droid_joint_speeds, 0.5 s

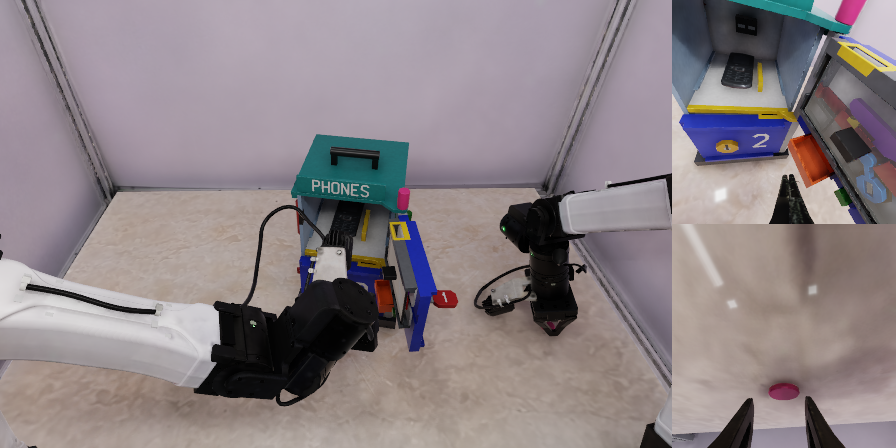R joints 12 108 67 -55 16 -67, 302 -384 22, -6 -30 -95, 98 -18 0, 39. L joints -76 100 65 3 -47 -40, 226 -22 192, 84 -40 -37, -33 -91 24, 0. Camera -174 19 664, 76 -2 -65, -2 -100 0

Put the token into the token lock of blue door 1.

[0.00, 0.00, 0.00, 0.00, 0.00, 0.00, 0.59, 0.00, 0.00, -0.01, 0.02, 0.01, -0.01, 1.00]
